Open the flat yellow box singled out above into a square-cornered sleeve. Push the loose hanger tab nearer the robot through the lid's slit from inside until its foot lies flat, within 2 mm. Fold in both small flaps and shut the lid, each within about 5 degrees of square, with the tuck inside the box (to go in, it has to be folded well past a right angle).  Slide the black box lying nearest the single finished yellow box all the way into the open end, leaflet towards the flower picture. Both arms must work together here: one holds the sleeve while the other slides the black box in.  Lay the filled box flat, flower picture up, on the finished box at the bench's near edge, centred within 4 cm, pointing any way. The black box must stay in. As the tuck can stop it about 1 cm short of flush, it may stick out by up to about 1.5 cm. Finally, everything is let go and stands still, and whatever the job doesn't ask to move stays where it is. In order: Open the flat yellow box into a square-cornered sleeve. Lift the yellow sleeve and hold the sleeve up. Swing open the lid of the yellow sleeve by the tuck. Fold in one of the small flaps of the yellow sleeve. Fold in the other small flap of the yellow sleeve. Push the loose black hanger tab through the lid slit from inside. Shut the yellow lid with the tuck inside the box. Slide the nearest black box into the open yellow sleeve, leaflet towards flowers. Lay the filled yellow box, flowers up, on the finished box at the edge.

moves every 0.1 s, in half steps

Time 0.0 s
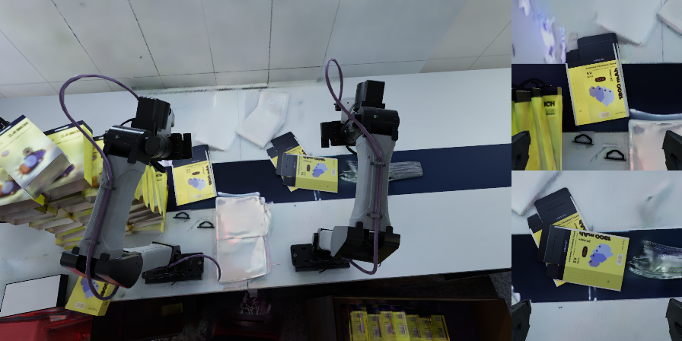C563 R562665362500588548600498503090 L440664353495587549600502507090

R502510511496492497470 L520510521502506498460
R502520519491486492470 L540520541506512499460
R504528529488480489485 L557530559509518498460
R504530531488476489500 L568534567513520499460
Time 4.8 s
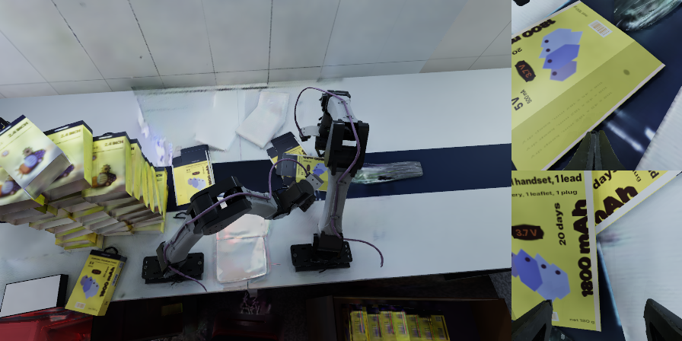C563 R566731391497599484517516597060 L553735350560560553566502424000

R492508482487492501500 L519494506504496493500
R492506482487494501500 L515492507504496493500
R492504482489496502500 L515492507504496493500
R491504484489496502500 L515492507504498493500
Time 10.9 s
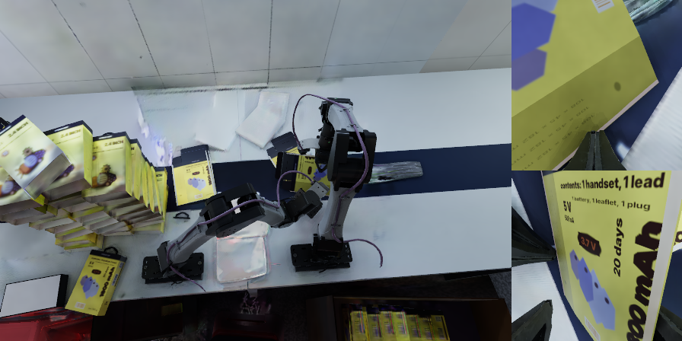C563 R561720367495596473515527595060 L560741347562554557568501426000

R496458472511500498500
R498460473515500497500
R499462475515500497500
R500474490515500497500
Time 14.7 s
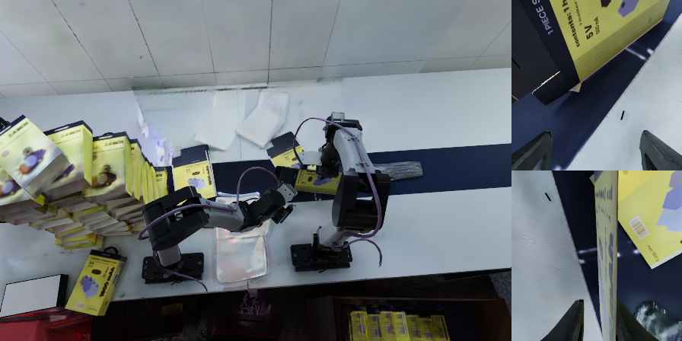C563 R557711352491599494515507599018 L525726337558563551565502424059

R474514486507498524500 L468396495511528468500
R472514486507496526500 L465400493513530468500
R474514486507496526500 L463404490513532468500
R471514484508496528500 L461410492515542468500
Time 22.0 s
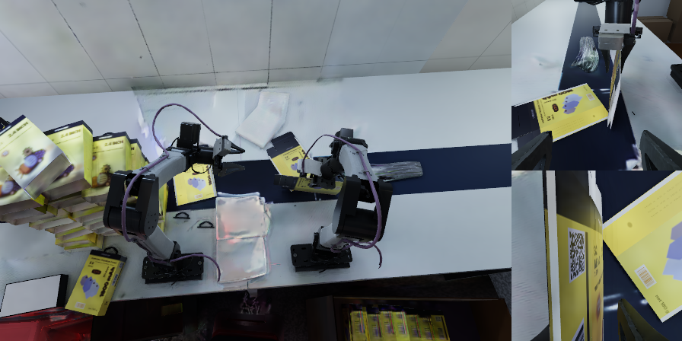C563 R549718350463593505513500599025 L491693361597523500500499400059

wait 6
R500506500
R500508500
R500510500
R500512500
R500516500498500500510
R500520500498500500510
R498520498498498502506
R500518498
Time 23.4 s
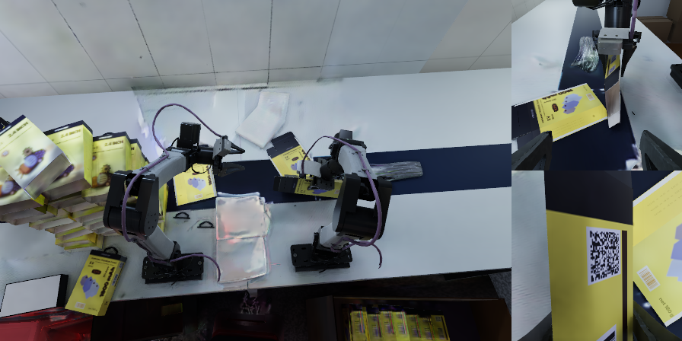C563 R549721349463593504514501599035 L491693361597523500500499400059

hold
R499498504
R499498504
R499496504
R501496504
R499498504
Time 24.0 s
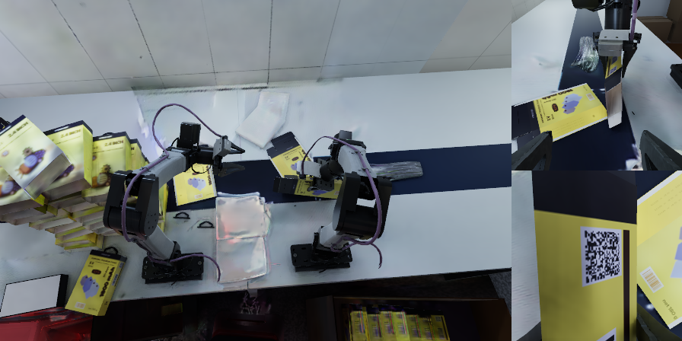C563 R549721349463593504513502599036 L491693361597523500500499400059

R499496504
R499498504
R501498504
R501496504
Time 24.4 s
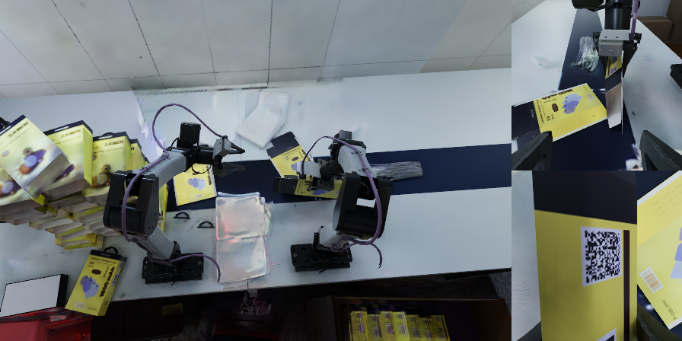C563 R549721349462593503513501599036 L491693361597523500500499400059

R499498504
R499498504502500498538
R501496504502502498538
R502496500500502500519
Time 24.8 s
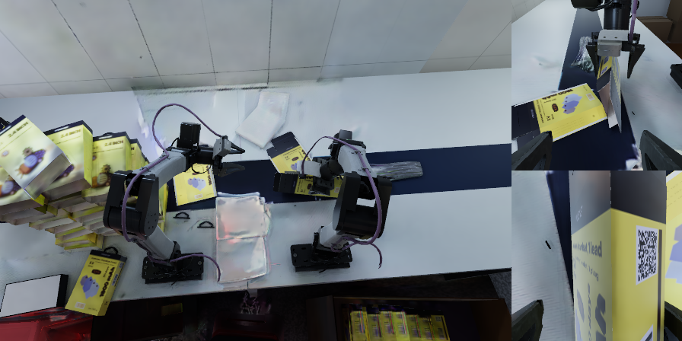C563 R549721350463593505512500599073 L491693361597523500500499400059

R501496496
R499496496
R497496495
R499502494
R499508494
R500514492
R498520491
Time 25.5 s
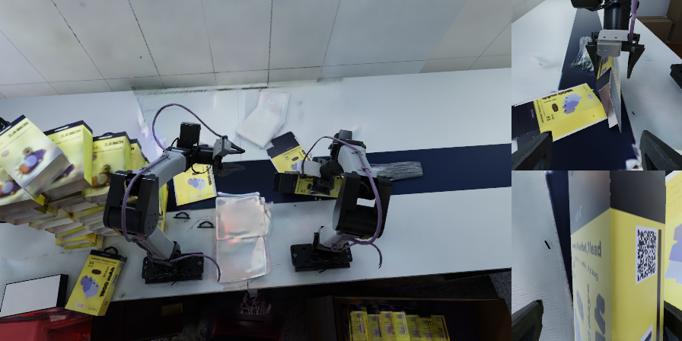C563 R549722350463593505512499599073 L491693361597523500500499400059

R498520491
R498524489
R498526491
R498524491
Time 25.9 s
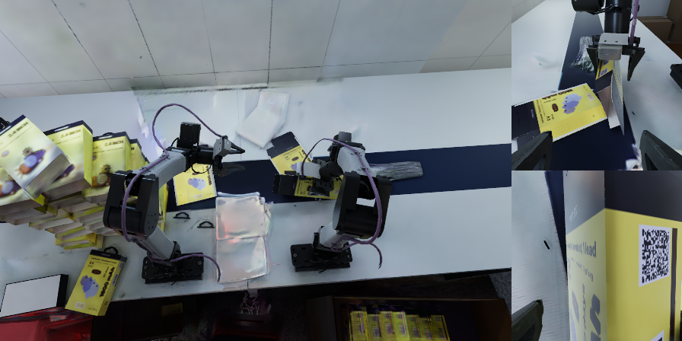C563 R549724350463593505512499599073 L491693361597523500500499400059

R498526491
R498526489
R498524489
R498518491
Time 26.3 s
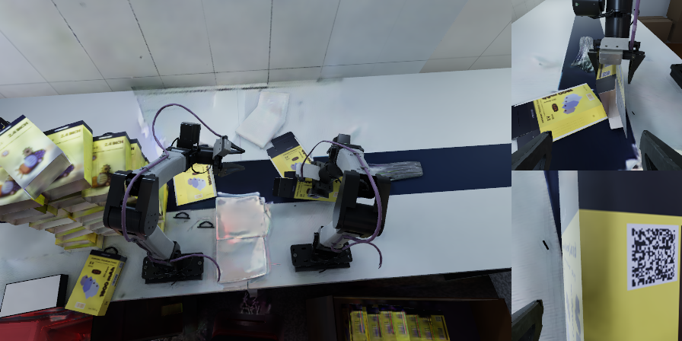C563 R549726349463593505512500599073 L491693361597523500500499400059

R497514493
R499512494
R500512492
R498512491
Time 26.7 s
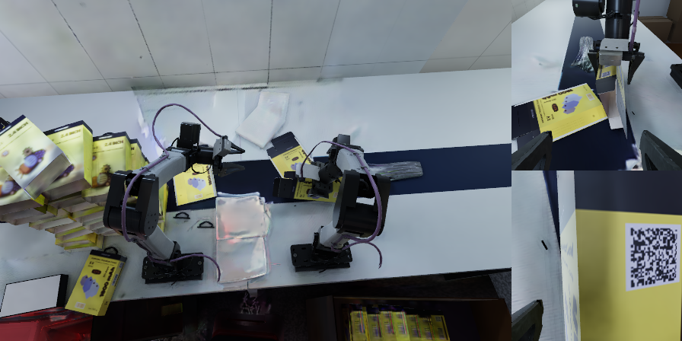C563 R549726349463593505512500599073 L491693361597523500500499400059

R497508493
R499504496
hold
hold
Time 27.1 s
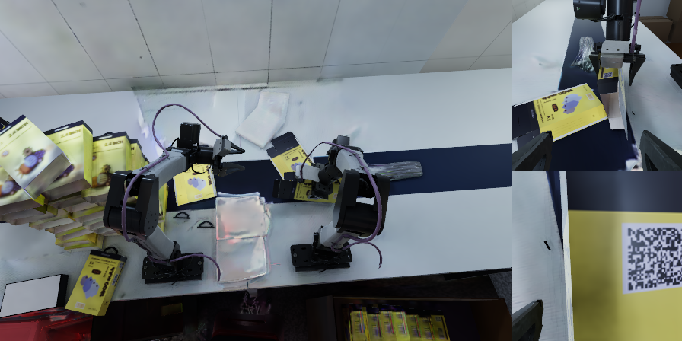C563 R549727348463593504513501599073 L491693361597523500500499400059

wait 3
R499496496
R498492491
R499482487500500500489
R499472485500500500489
R497462483500500500493
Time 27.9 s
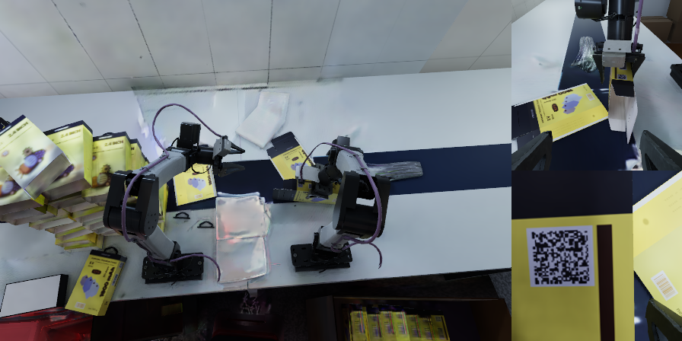C563 R549726347463593504513501599063 L491693361597523500500499400059

R497458483
R498466489
R499472496
R502478500
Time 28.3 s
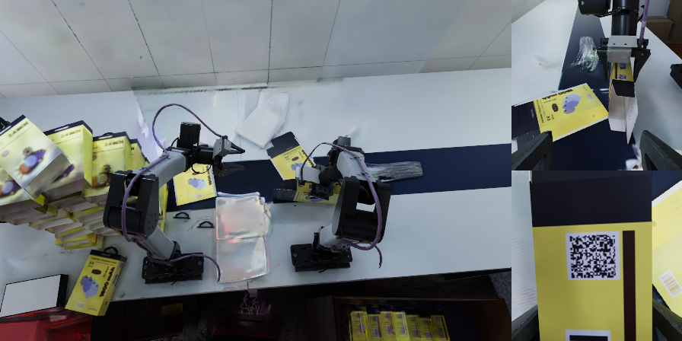C563 R548724345462593502513503599062 L491693361597523500500499400059

R501478504
R503480507
R503480507506500499500
R503482507
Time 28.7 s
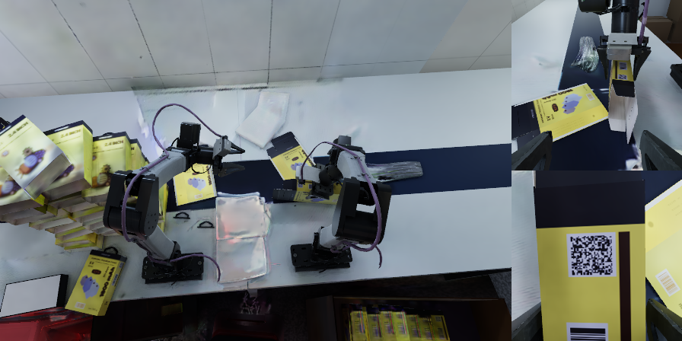C563 R548722345462593504513501599062 L491693361597523500500499400059

R502490502
R500496500
hold
hold
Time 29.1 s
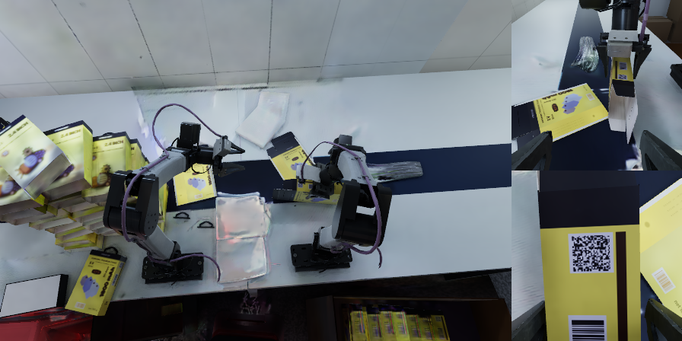C563 R549721345463593504513501599062 L491693361597523500500499400059

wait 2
R500500498502496498492
R499500496506494499492
R499500496506494499487
R499502496504496501491
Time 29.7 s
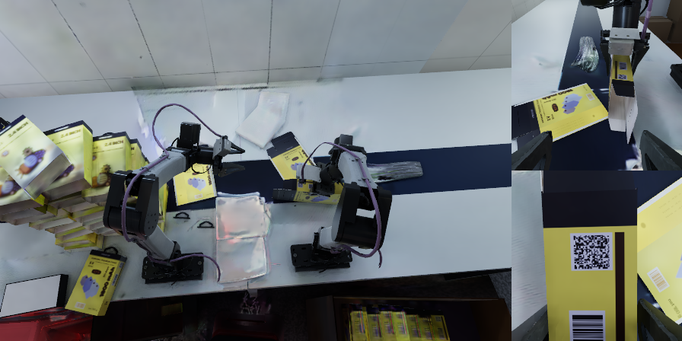C563 R549720346463593507512498599048 L491693361597523500500499400059

R497508493500498500495
R497510493
R497508495
R498506500
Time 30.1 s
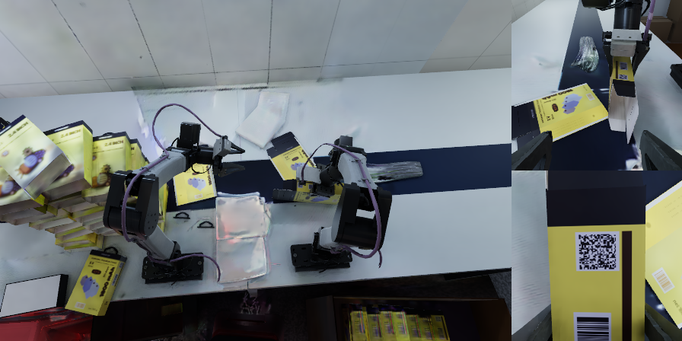C563 R549721345463593506511499599046 L491693361597523500500499400059

R500502502502498500489
R500502502500500500489
R500502500500500500491
R500502500500500500491
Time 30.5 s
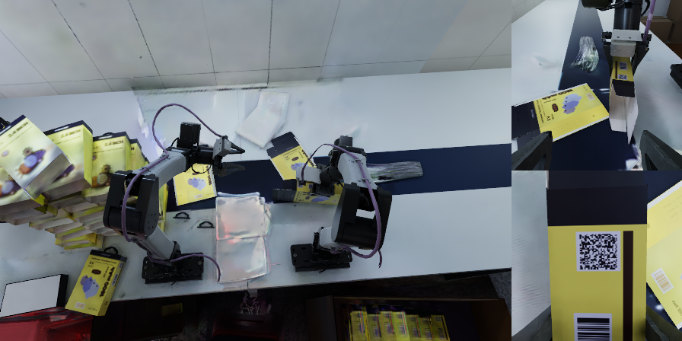C563 R549721345463593506511498599044 L491693361597523500500499400059

R500502500500500500491
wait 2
R500466500
R500428502
R490400518499498506490
R480386535499494512490
R465408540496492520490
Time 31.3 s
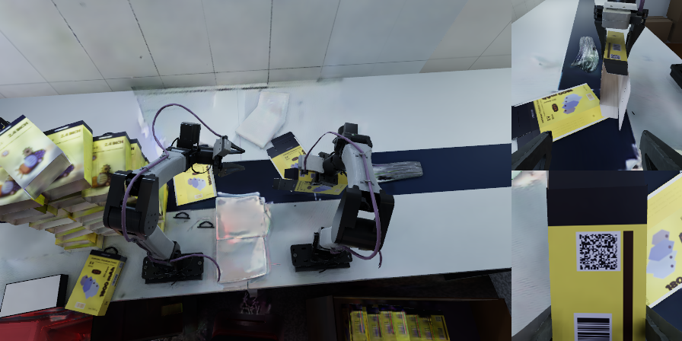C563 R548708351461592510510493599044 L491693361597523500500499400059

R456438534489490524490
R455460527486490526490
R466472515488492518490
R470470516492494517490
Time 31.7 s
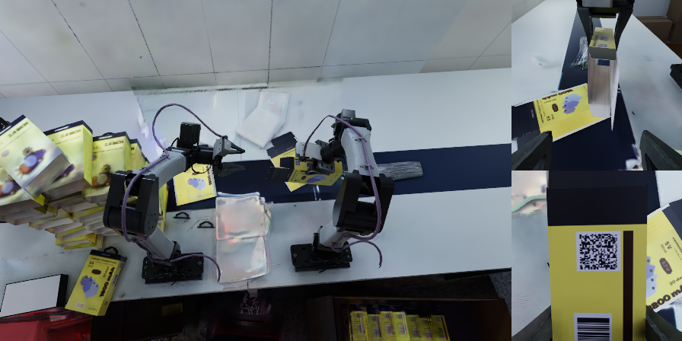C563 R544703357453588505506498600044 L491693361597523500500499400059

R472472517493494515490
R475472521495494515490
R478476518495494513490
R479478512496496511490
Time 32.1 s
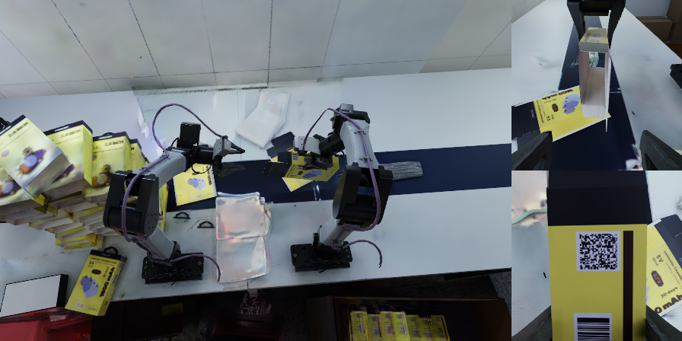C563 R541700361448585503504498600044 L491693361597523500500499400059

R480480510496496509490
R481480510496496509490
R483482513496496509490
R483482513496496509490
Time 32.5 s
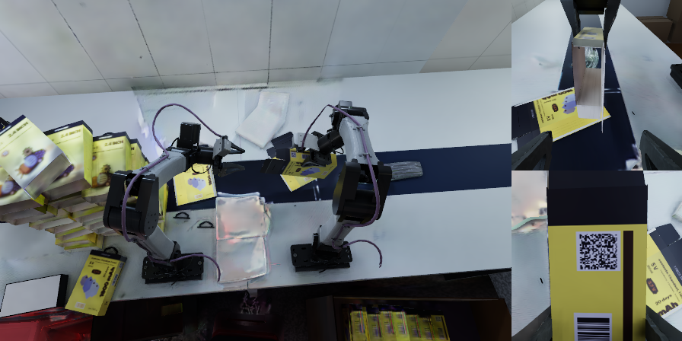C563 R540699363445584503502498600044 L491693361597523500500499400059

R484484507494498507490
R487486501495498505490
R490488498495498505490
R492488498495500503490
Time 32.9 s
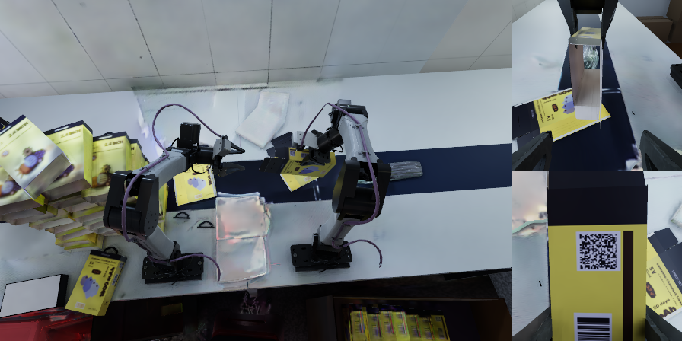C563 R539698363444583502502499600044 L491693361597523500500499400059

R492490500
R494490501
R494492501
R496496497
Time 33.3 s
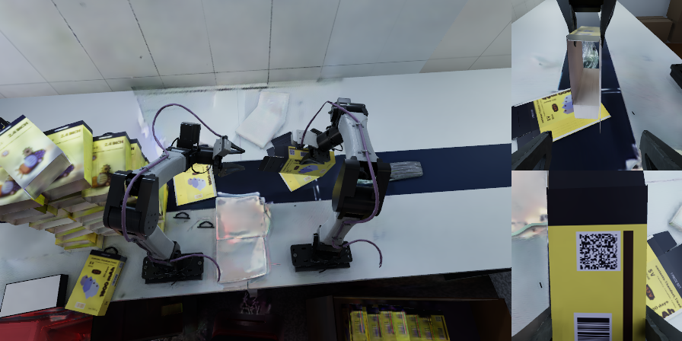C563 R538697364443582501501499600044 L491693361597523500500499400059

R496498497
hold
hold
hold
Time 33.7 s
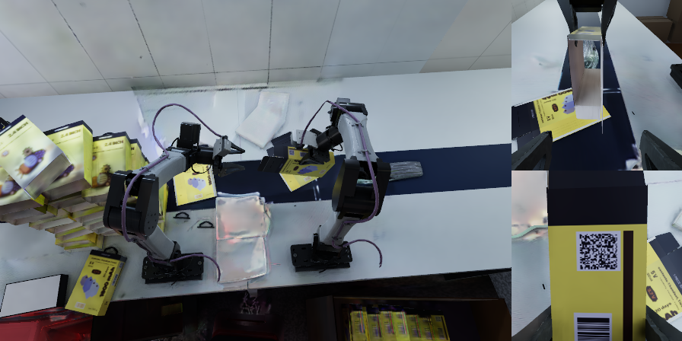C563 R538697363443582500501501600044 L491693361597523500500499400059

hold
hold
L521506496498500500460
L544510493496502497460
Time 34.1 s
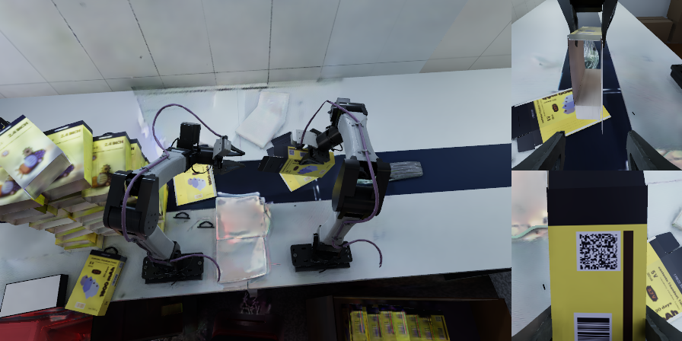C563 R538697363443582500502501600044 L492694360597522499500499400031

L540510496498502498479
L542508503
L538510512500496498500
L539518510
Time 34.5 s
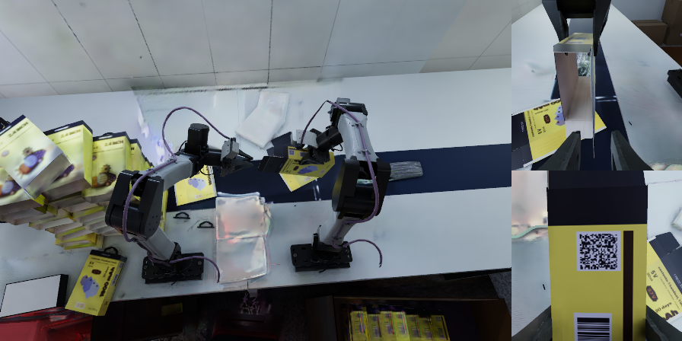C563 R538697363443582500502501600044 L499694359598520497497499400020

L530518511
L526516512
L523514515
L524518513
